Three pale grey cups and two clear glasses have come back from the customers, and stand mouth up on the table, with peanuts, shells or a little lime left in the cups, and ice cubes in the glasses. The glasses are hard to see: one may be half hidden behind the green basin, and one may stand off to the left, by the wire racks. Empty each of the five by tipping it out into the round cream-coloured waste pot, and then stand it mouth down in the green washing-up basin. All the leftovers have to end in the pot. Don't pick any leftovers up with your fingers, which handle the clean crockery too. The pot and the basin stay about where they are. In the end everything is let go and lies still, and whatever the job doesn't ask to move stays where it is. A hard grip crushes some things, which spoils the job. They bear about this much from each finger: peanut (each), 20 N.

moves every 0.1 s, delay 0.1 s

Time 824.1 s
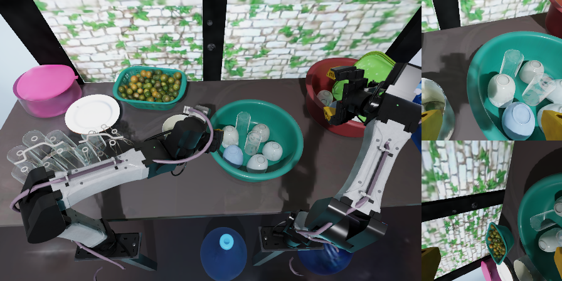C557 R584623376472550582513587452093 L496655369539546580592488462079

done
